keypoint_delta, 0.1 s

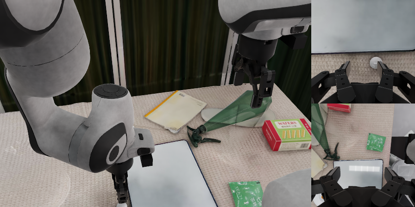R 213 416 558, 1 100 -2, 21 -2 -98, 85. L -93 680 480, -1 100 -1, 21 -1 -98, 52. Camera 726, 0 62 78, 100 0 0

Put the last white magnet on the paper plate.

L499495479504500497499499505
